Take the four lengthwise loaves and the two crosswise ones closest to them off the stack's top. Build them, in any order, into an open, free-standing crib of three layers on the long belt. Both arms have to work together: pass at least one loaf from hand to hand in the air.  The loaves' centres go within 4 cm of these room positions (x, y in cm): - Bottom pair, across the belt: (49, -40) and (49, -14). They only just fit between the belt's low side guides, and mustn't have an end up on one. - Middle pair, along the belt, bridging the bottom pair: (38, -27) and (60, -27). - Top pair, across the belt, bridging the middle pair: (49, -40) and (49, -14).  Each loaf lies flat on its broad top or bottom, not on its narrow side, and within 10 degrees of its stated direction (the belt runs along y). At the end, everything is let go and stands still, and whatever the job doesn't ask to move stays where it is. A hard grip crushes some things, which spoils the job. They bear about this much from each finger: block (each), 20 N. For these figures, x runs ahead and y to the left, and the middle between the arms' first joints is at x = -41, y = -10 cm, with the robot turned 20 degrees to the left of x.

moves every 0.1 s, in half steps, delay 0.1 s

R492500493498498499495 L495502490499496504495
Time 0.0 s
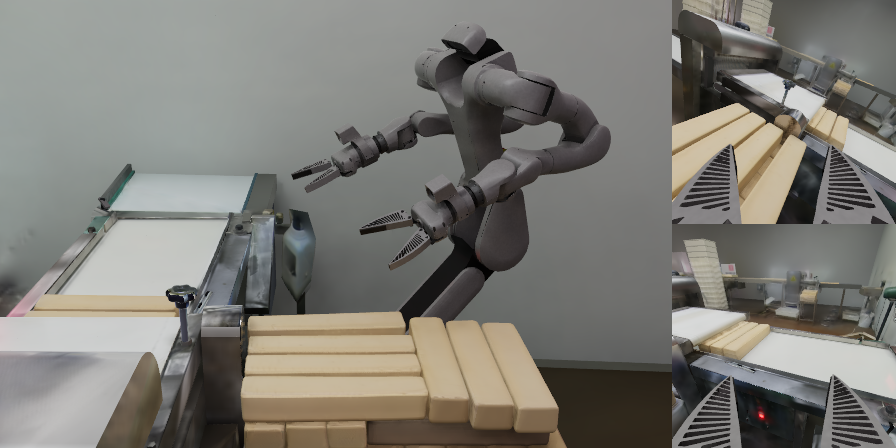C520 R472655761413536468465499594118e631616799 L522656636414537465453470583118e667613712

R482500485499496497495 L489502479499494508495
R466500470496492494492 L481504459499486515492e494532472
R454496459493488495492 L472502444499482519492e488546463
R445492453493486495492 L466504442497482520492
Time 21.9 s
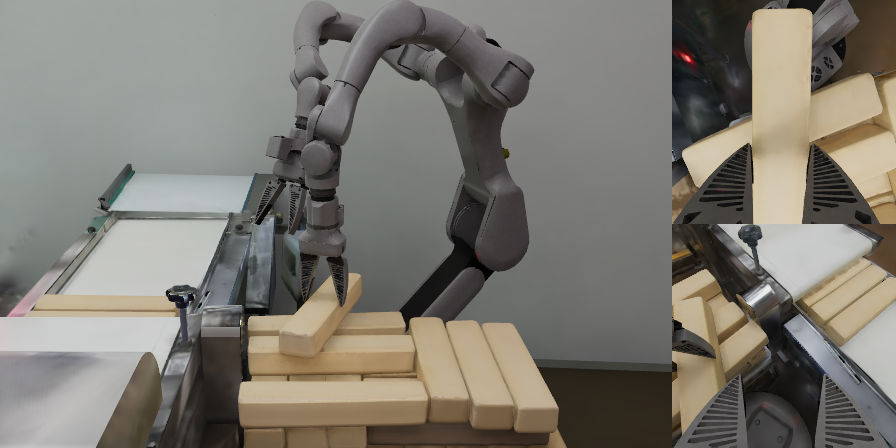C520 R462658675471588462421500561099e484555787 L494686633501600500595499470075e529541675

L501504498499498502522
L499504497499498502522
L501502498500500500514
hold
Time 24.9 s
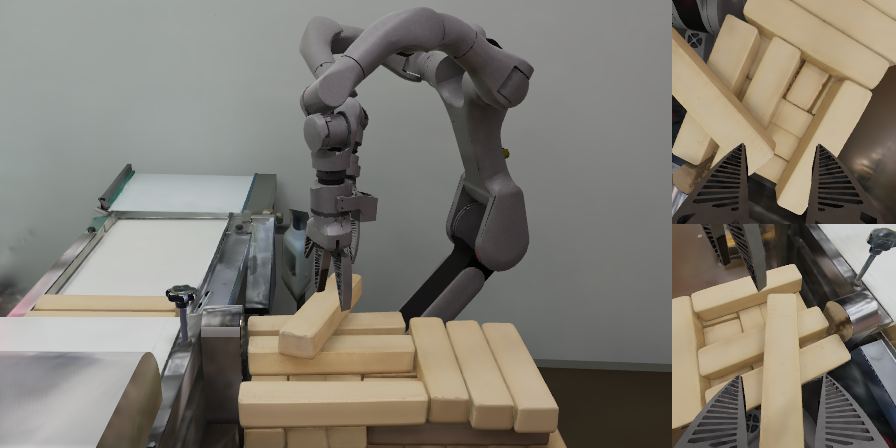C520 R497665643486587454405501530099e486563758 L499664590500600499551499414090e534542650

L498500489502506501500
L499500491500504500500e492514505
L499498491500506500500e490512509
L498498495500506500500
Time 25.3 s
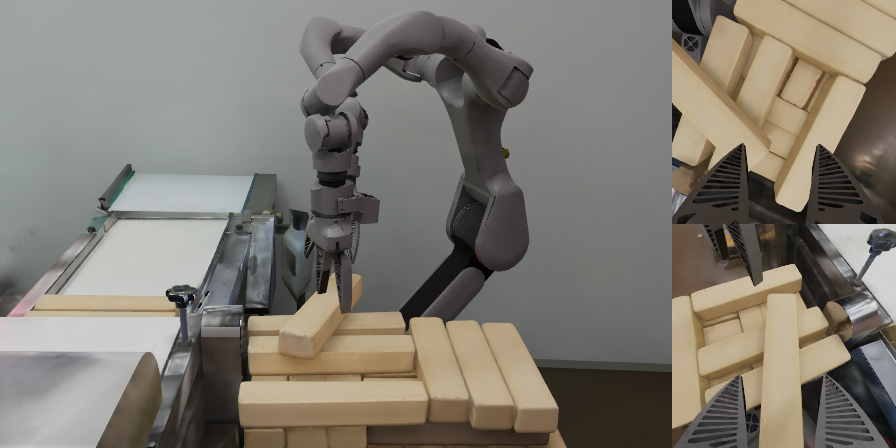C520 R497665643486587454405501530099e486563758 L500664588500600500547500412090e534543649

L499498491500504500500
L499498491499504502500
L498500495
Le496506505
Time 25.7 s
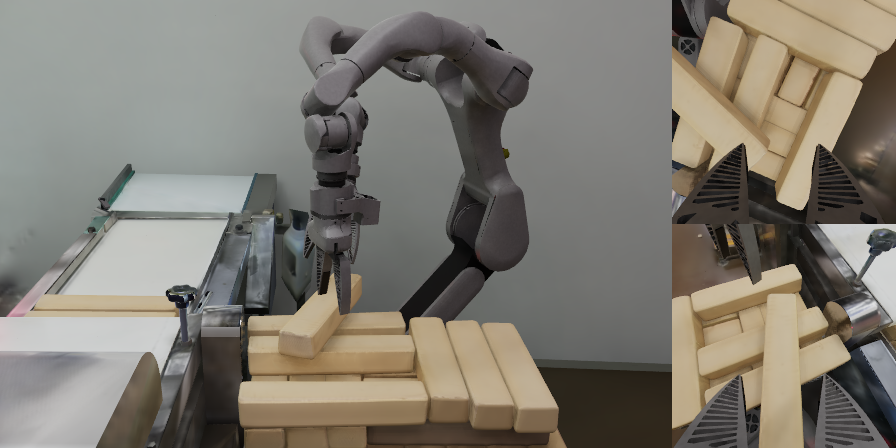C520 R497665643486587454405501530099e486563758 L499664586500600499544499410090e533544649

hold
L497500503
L499500504
hold
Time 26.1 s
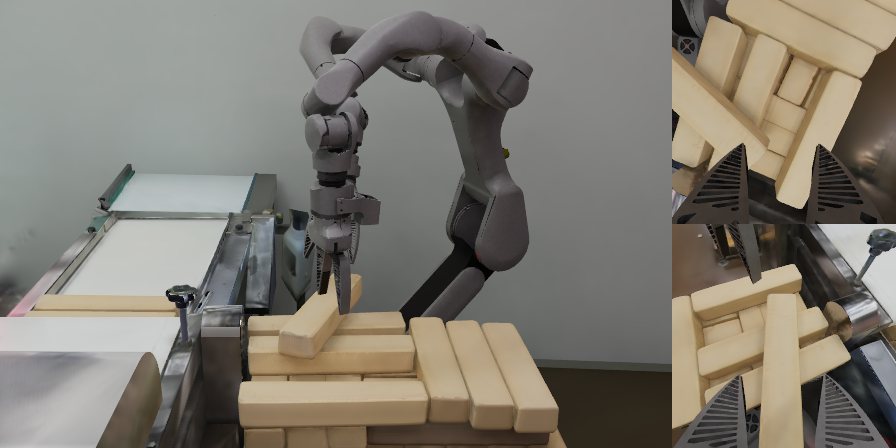C520 R497665643486587454405501530099e486564758 L499664586500600499544499410090e533545650

hold
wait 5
R498510493
R496522488
R497544480
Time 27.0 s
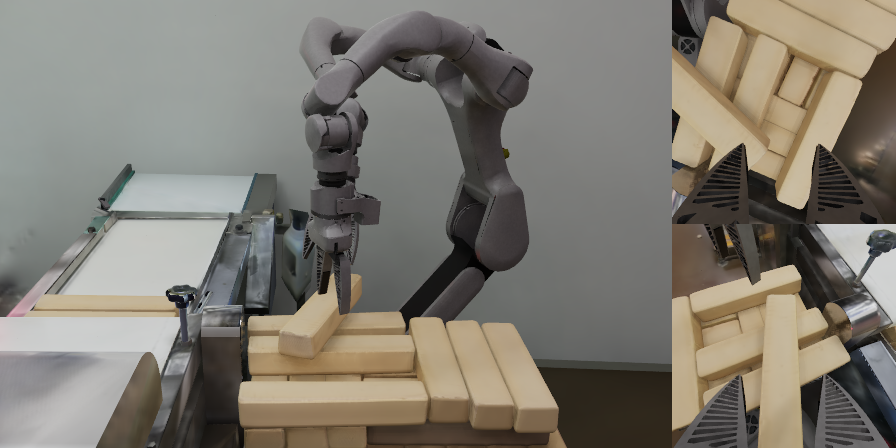C520 R496666642486587453405500530099e486565757 L499664586500600499544499410090e533544650

R495562473
R497564469
R497566469
R497568469e517564468
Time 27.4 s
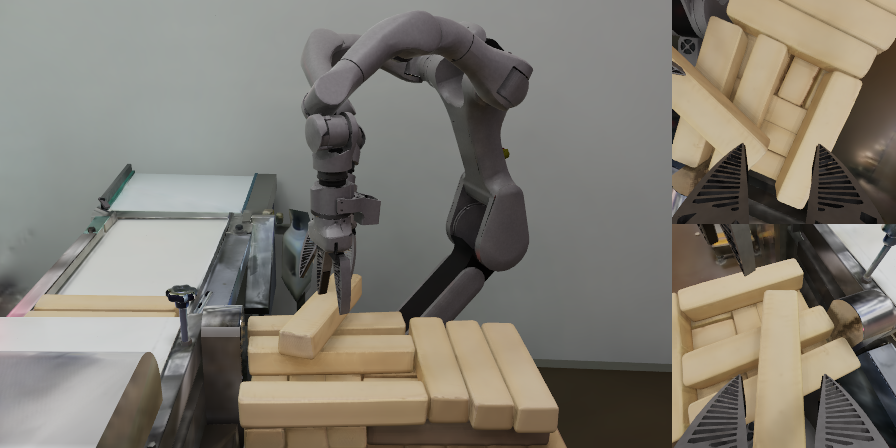C520 R494676636485587453405500530099e488572752 L499664586500600499544500410090e533544650

R500554477e513554477
R507536488
R504522489
R502516494503498499495
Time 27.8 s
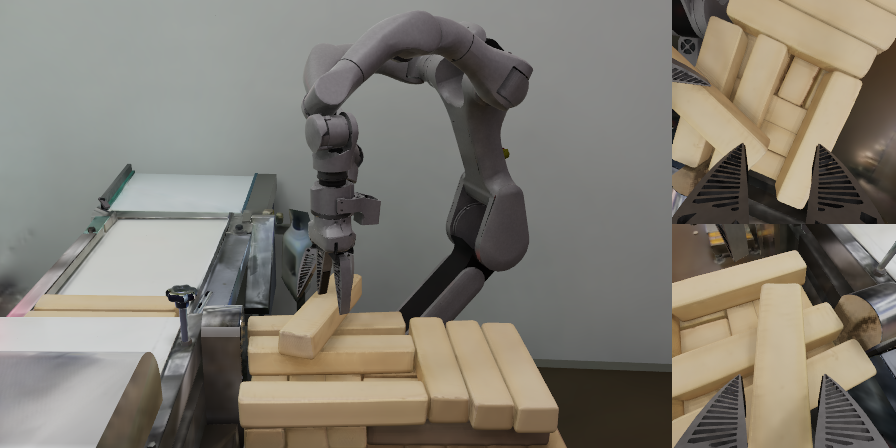C520 R493685631486587453405500530099e490580748 L499664586500600499544500410090e533544650

R502514501503498499495
R499510502500500500492
R500508504500500500492
R499504502500500500492
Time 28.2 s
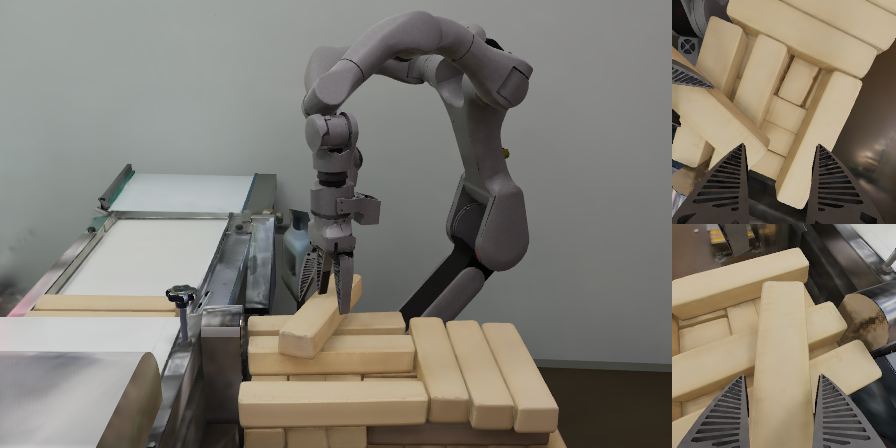C520 R494686631486588454404500529089e491581746 L499664586500600499544500410090e533544650

R497502503500500500492
R497502503500500500492
R497504503500500500492
R497502501500500500492
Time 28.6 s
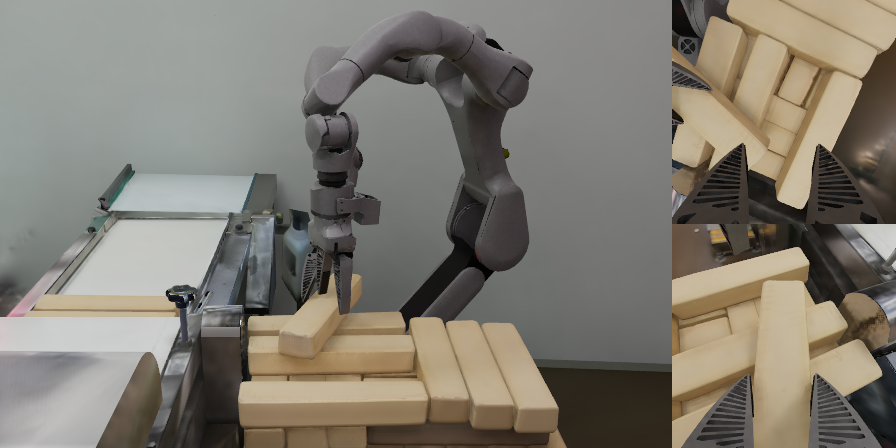C520 R494687631486588454404500529078e491581747 L499664586500600499544500410090e533544650

R499502502500500500495
R499502502500500500492
R499502502500500500495
R499502502500500500495
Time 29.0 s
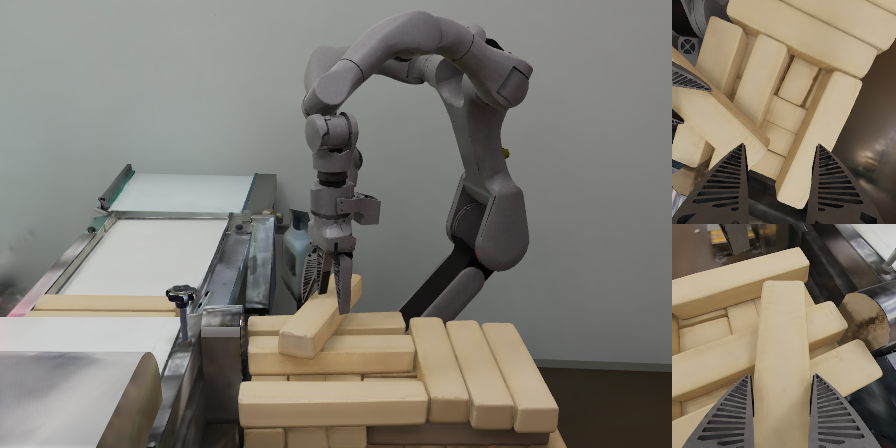C520 R494687631486587453404500529076e491581747 L499664586500600499544500410090e533544650

R499502502500500500506
R499494502
R499488502
R499476504
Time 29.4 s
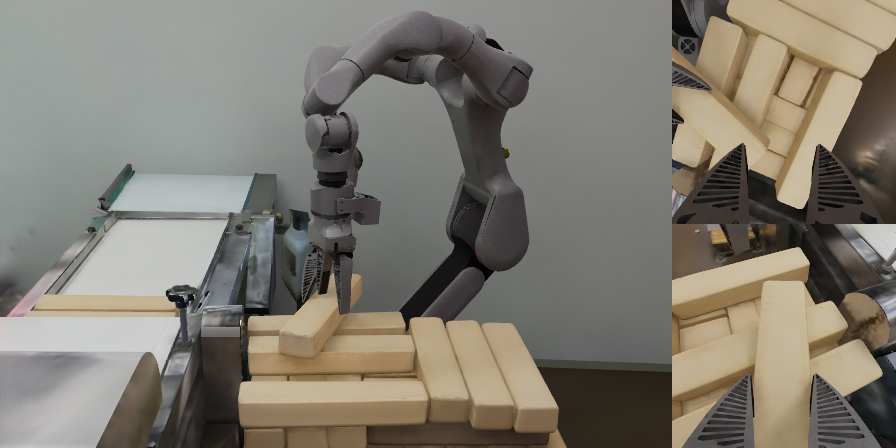C520 R494686631486587453404501529076e490581747 L499664586500600499544500410090e533544650

R500466506
R502458507
R504456512
R503458514e491488518
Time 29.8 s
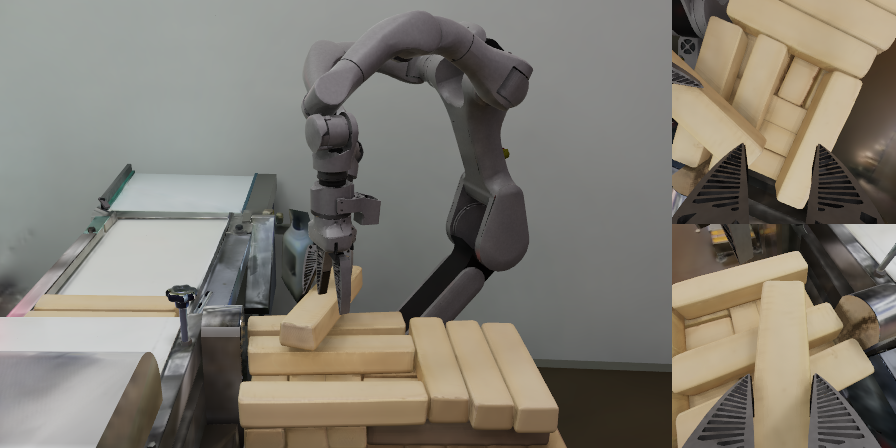C520 R494681633486588454404500529076e489578749 L499664586500600499544500410090e533544650

R502460511e491490518
R501474509
R502482505
R500486500
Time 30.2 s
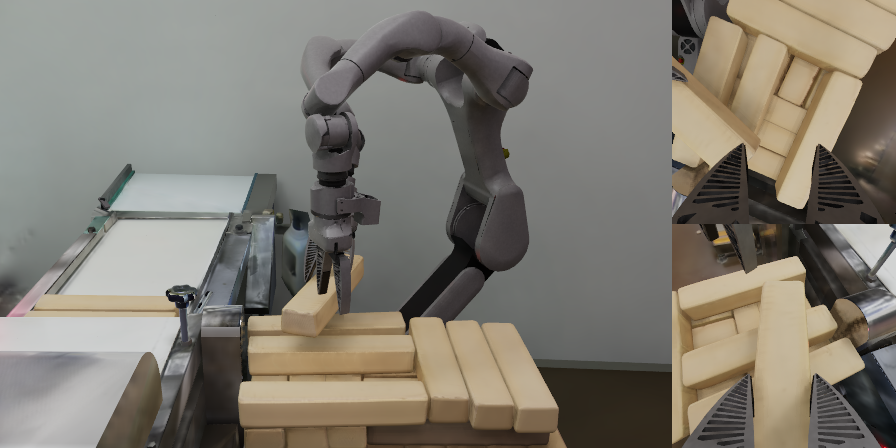C520 R495676636486588454404500529076e488575752 L499664586500600499544500410090e533544650

R499488497
R500490496
R502492494
R501492496
R501492496
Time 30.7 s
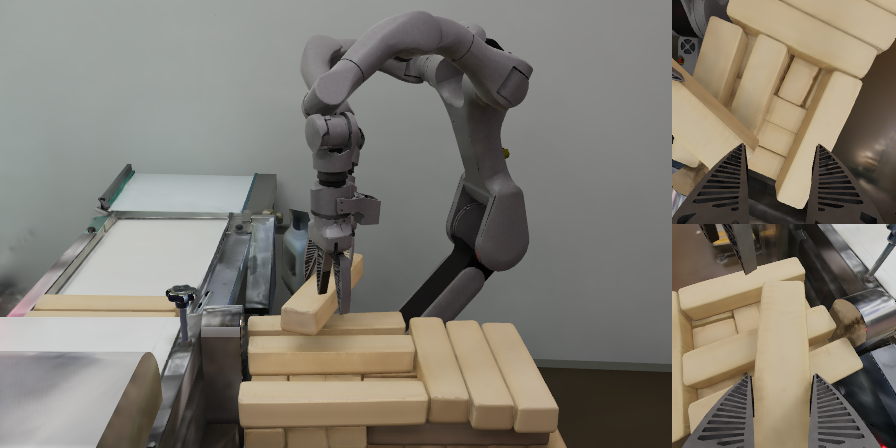C520 R495675636486588454404500529076e487575752 L499664586500600499544500410090e533544650

R501494498
hold
hold
hold
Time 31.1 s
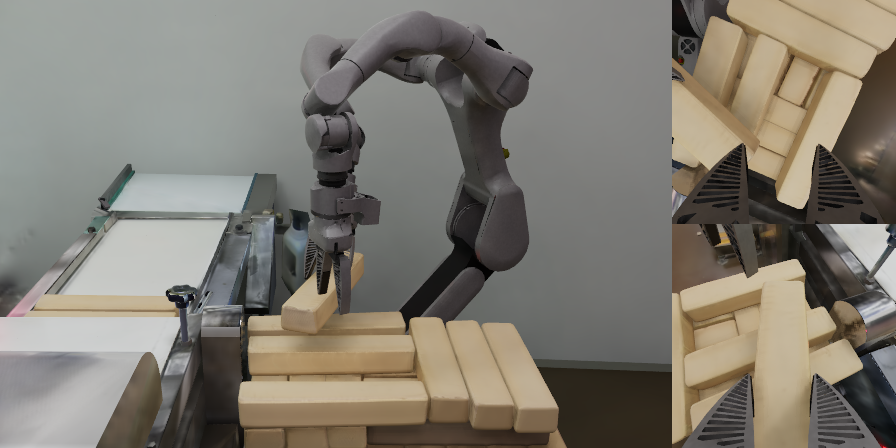C520 R495675636486587453404500529076e487574753 L499664586500600499544500410090e533544650

hold
R494496504
R489492511500502500500
R479486522
R472482528500504500500
R460474538
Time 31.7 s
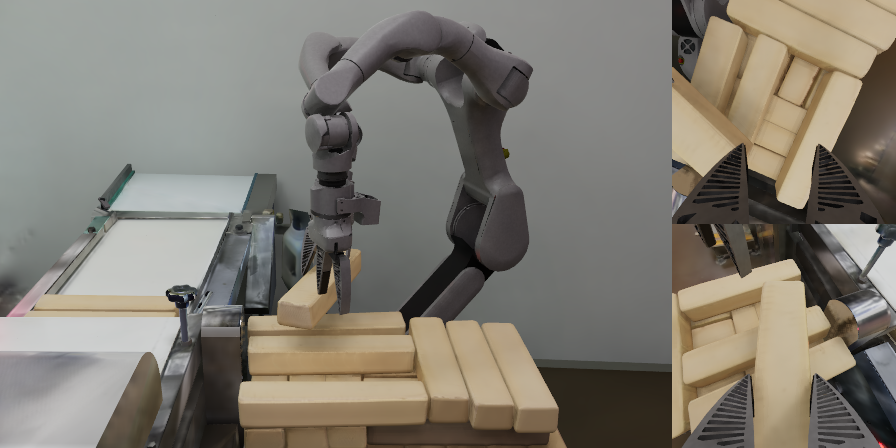C520 R492673639486588454405500530076e486573756 L499664586500600499544500410090e533544650

R454470547500504500500
R464478533
R465480536500504500500e490496537
R460478544500504500500e489498547
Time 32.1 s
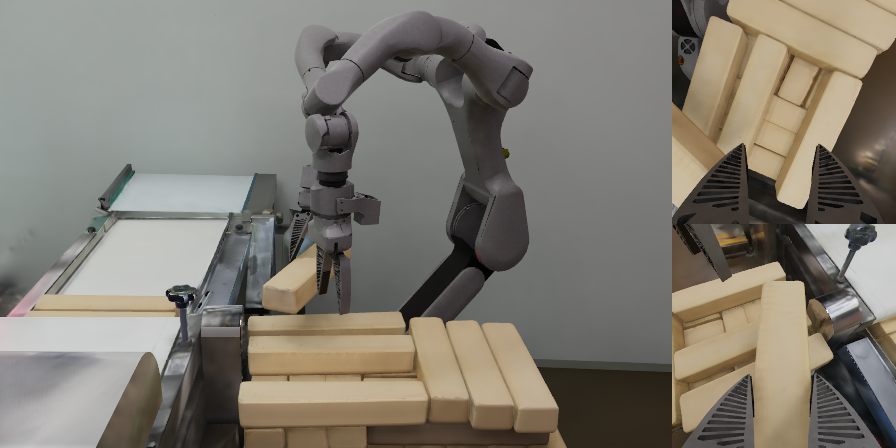C520 R485667646485588454405501532076e484569764 L499664586500600499544500410090e533544650

R463484535
R460486536500506500500
R456480543500506500500
R463484535
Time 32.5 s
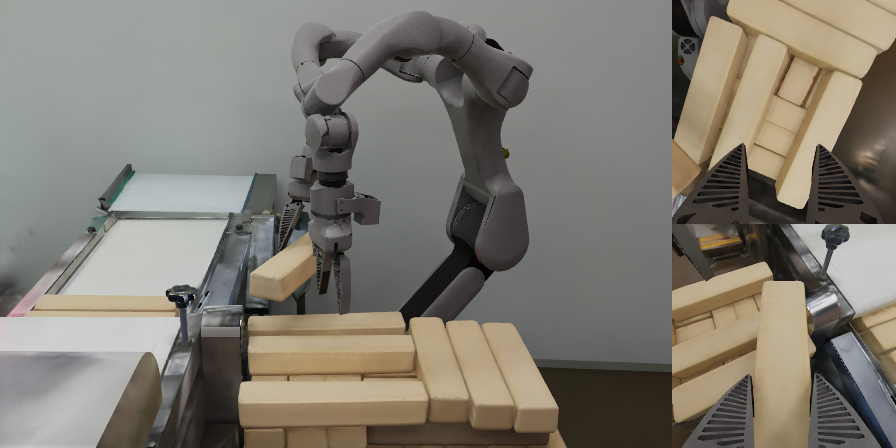C520 R478664654483588455407501536076e482568772 L499664586500600499544500410090e533544650

R462490539500506500500
R454490547500508500500
R462492539502506501500
R462494537500506500500
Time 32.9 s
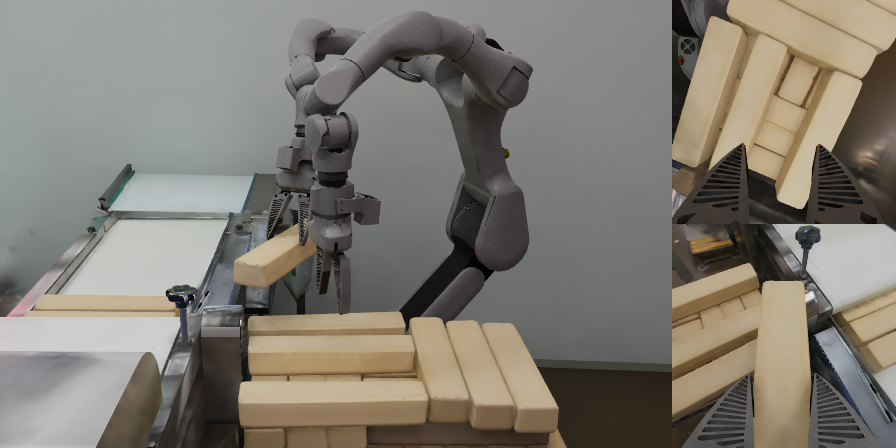C520 R470661662481588455408501540076e481567779 L499664586500600499544500410090e533544650

R454496547500510500500e499512542
R459498540502508501500e500514534
R462500539500508500500
R455500545500510500500
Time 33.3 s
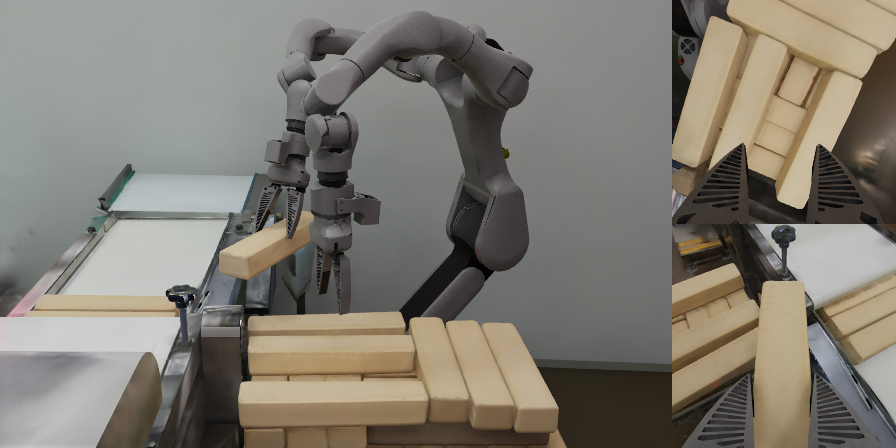C520 R462659669479588457410500544076e481567786 L499664586500600499544500410090e533544650

R463500535500508500500
R462502539500508500500 L497510518500510500500
R452504548500512500500 L497518537500518500500
R462506539500510500500 L498514529500514500500e493494529
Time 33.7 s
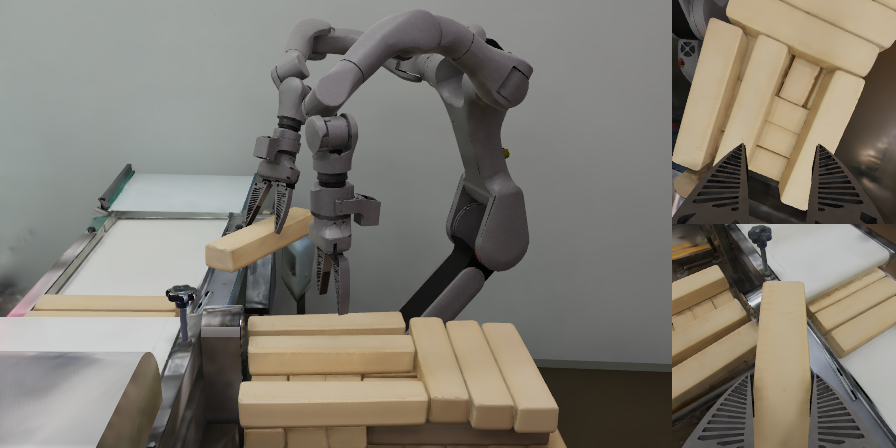C520 R454658677476587458414500550076e482568792 L499665589499600500540500408090e532543652

R466504532500508500500 L497516535500518500500e491494535
R462506537502508501500 L495526554501526498500
R456506541502510501500 L495528562501530498500
R457506539500512500500e504518523 L494528560498530499500
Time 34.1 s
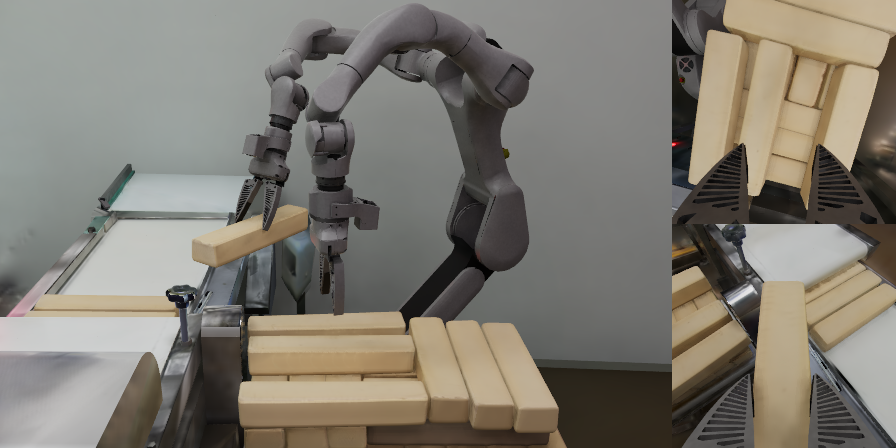C520 R447659684473588460417500556076e483569797 L498670598500600500526500403090e531541658

R452508546500512500500e505522527 L495526554497526501500
R447512555501514498500 L496522545500524500500e495496541
R462510539501510498500 L498512527500516500500e495502530
R460508536500510500500 L500506511498508499500
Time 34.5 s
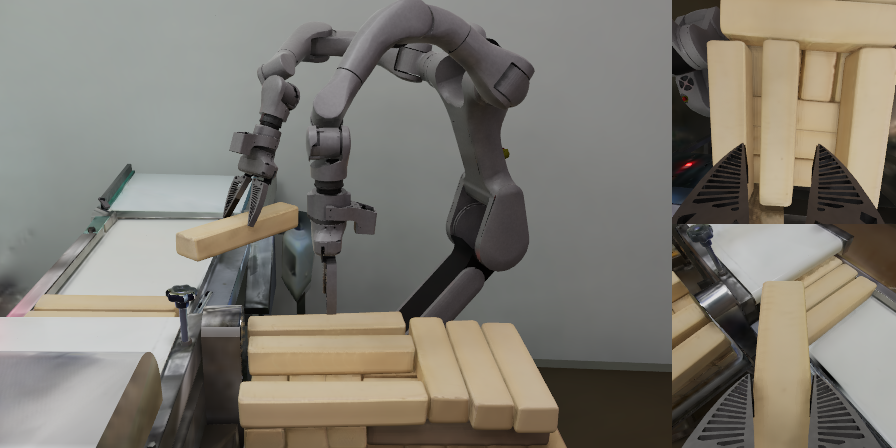C520 R437659693470588462422500562076e484571802 L497674608499600500509500400090e531539665

R454512547500512500500
R463512541501510498500
R465512540501510498500
R458514548501512498500
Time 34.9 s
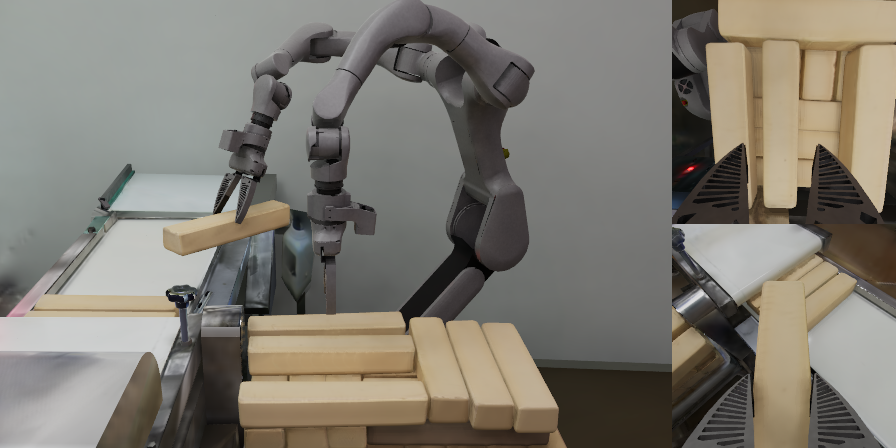C520 R430660700467587464427501568076e485572805 L497675609499600500507500400090e531539667

R465512542500510500500
R468512544500510500500e506520517
R463516552501514498500e508522518
R468516545503512499500
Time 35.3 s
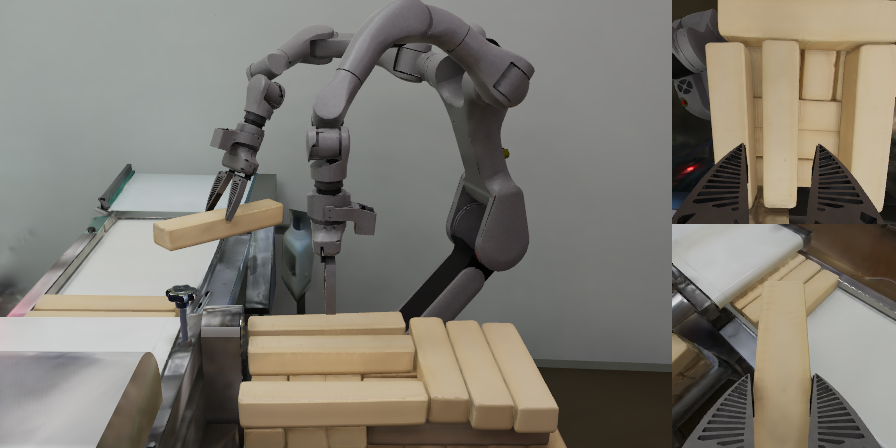C520 R422661708465587466432501573076e486574809 L497675609499600500507500400090e531539667

R470514546503510499500
R464514555500512500500
R471514547500510500500
R475518548501512498500
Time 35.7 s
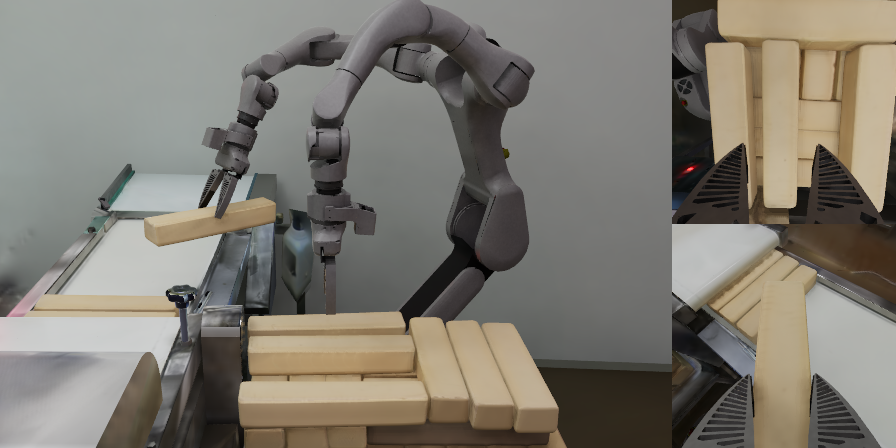C520 R415662717462588470438500578076e487576812 L497675609499600500507500400090e531539667

R469518554501514498500
R476516546500512500500
R477516549500512500500e510520519
R473520560501514498500
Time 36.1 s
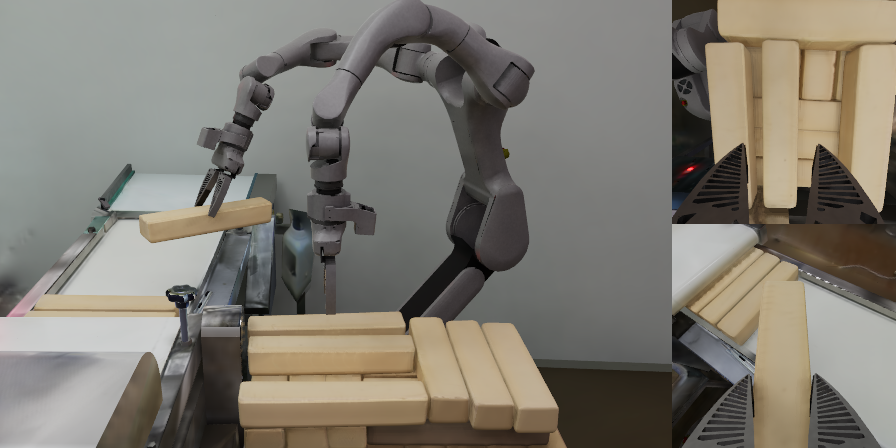C520 R410664726460588473444501583076e489577815 L497675609500600500507500400090e531539667

R480522552501510498500
R482520553503510499500
R479522561501514498500
R483520551501512498500
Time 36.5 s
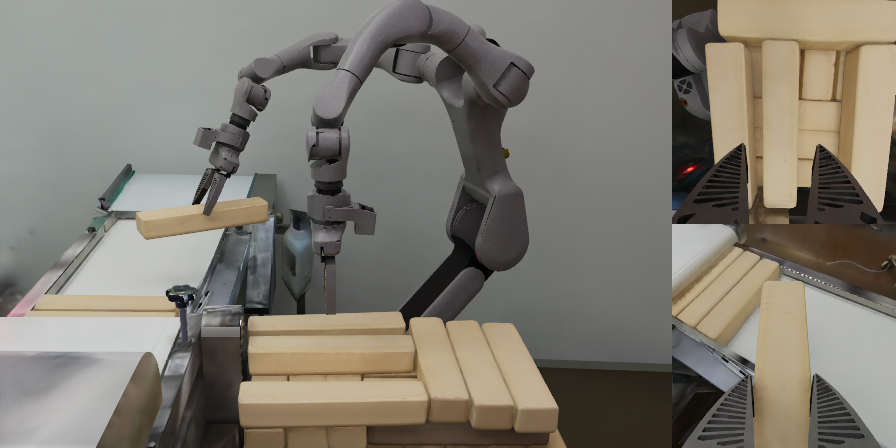C520 R406666736459588476451501587076e491579818 L497675609500600500507500400090e531539667

R484520554500512500500
R482522564500514500500
R488522553503510499500
R486520554503510499500
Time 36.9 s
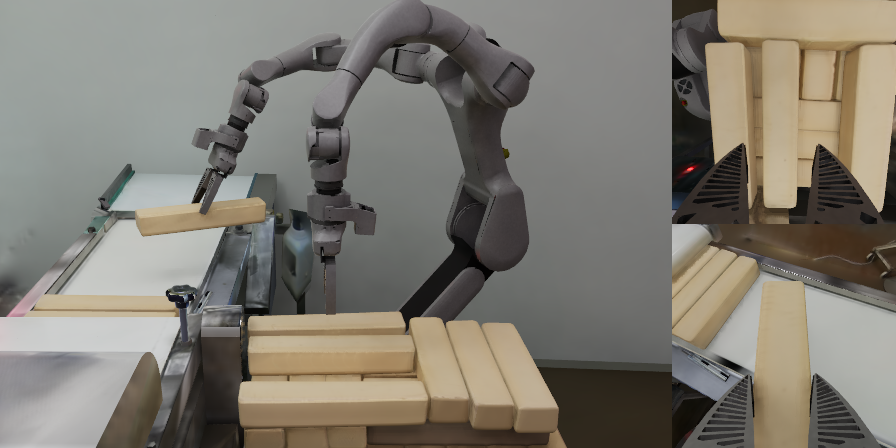C520 R402669747457588480459501591076e493581822 L497675609500600500507500400090e531539667

R484524565501514498500e514522518
R488522555501512498500e513522516
R493528557503510499500
R488526566503512499500
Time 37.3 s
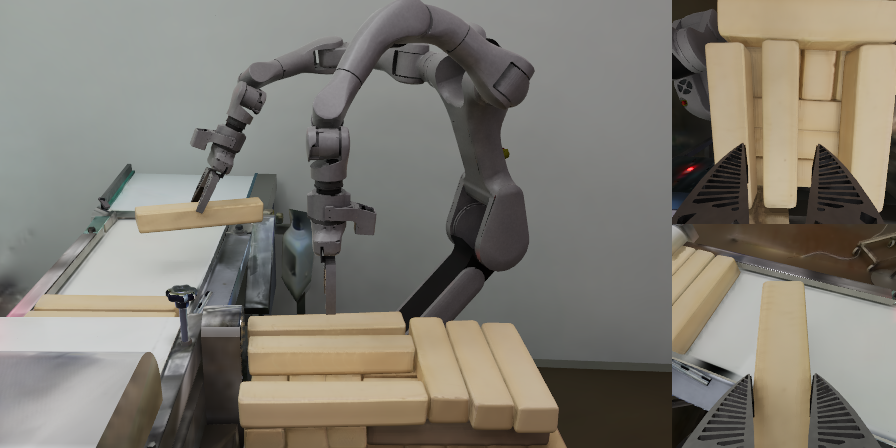C520 R399672757456588483466501594076e495583824 L497675609500600500507500400090e531539667

R485518550500510500500
R487520551500510500500
R485524563501514498500
R488520555501512498500
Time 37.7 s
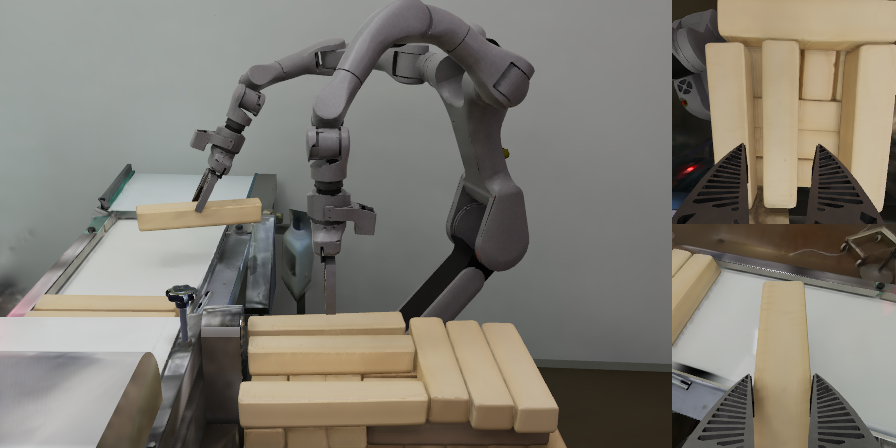C520 R396675768455589487473501596076e498585827 L497675609500600500507500400090e531539667

R489520551500510500500
R485524561500512500500
R488520553501512498500
R489520551501512498500
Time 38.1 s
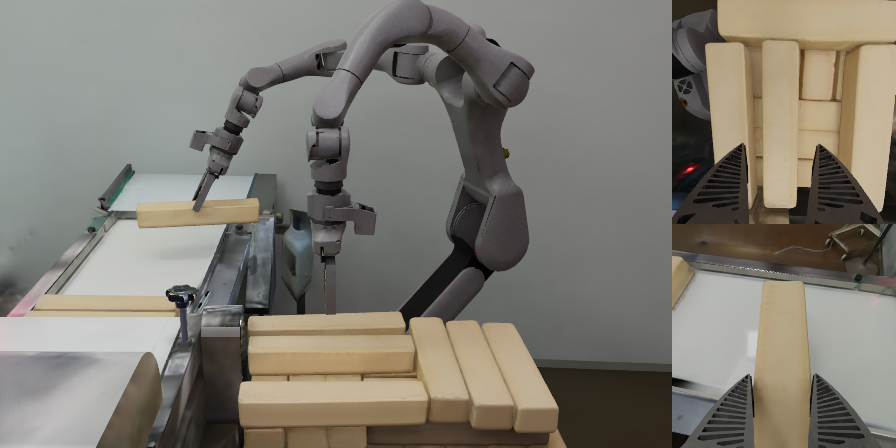C520 R393678779455589491481501598076e499586828 L497675609500600500507500400090e531539667

R485524561501512498500
R490522550501510498500
R488522553501510498500
R487526561501512498500
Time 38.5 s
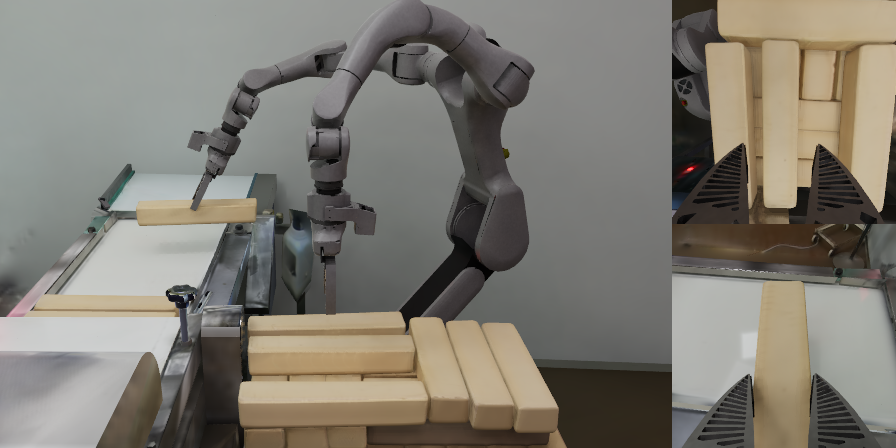C520 R390680789455589494489501599076e499587829 L497675609500600500507500400090e531539667

R492522550503510499500e503518499
R491534541501508496500e490522486
R492558550502510490500
R496548539503506493500
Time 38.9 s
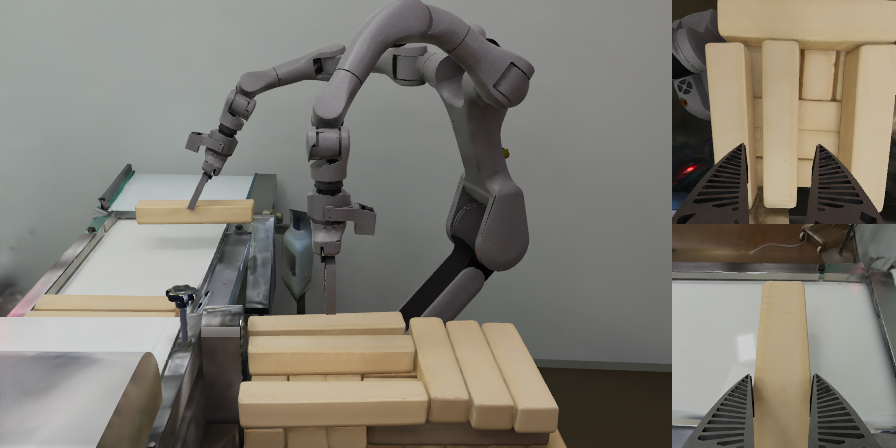C520 R387685799456590497496501600076e499589827 L497675609500600500507500400090e531539667

R496540511501502492500
R497546501500500489500
R499550502502498490500
R501550498503498493500
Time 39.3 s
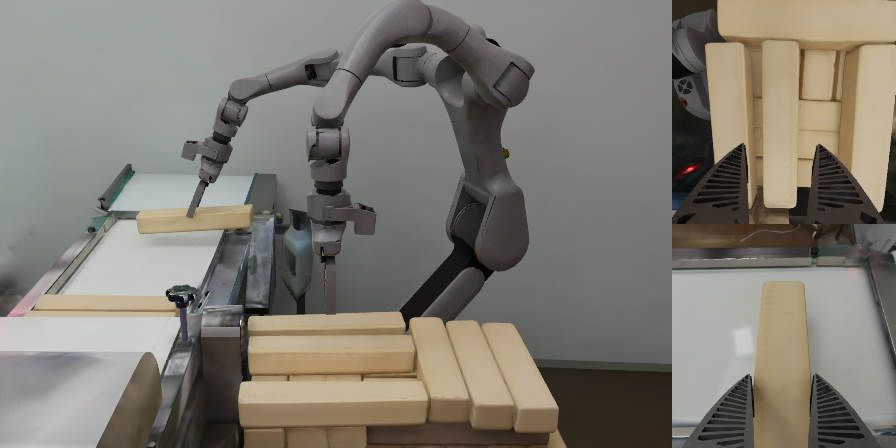C520 R385692802461592498499501600076e494592820 L497675609500600500507500400090e531539667

R503540499
R504534500
R506520502
R502512505
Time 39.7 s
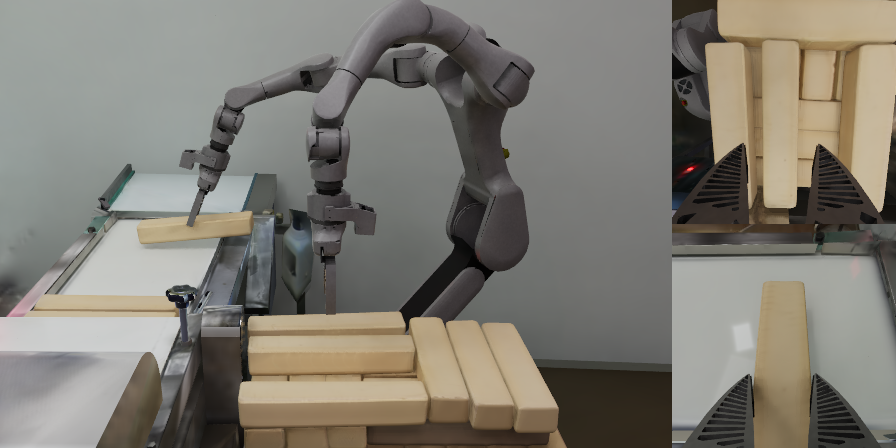C520 R385698801463593499498501600076e492595815 L497675609500600500507500400090e531539667

R500506504501500498523
R500506504501500498523
R506508502501498498514
R507508503
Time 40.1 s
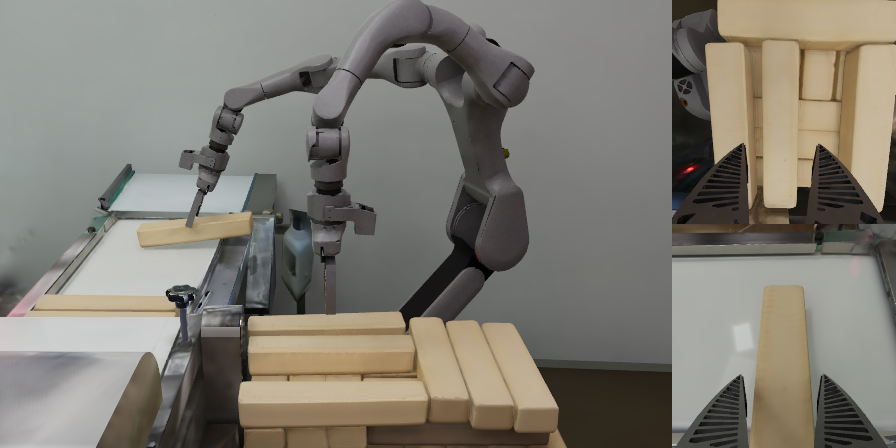C520 R385699801463593498499501600097e491595814 L497675609500600500507500400090e531539667

R503504503
R501504503
hold
R506502500
